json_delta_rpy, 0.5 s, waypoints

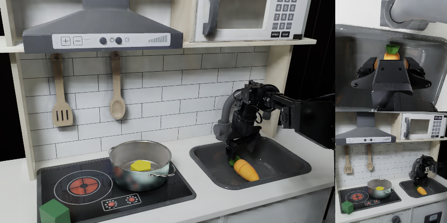R 388 -153 7, 14 -8 -99, 7 -99 9, 51. Camera -99 289 356, 83 -41 -38, -42 -90 4

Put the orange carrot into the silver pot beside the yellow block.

{"arm": {"position": {"x": -0.6, "y": -2.1, "z": -44.8}, "rotation": {"roll": 0.7, "pitch": 0.9, "yaw": -0.4}, "grip": 1.00}}
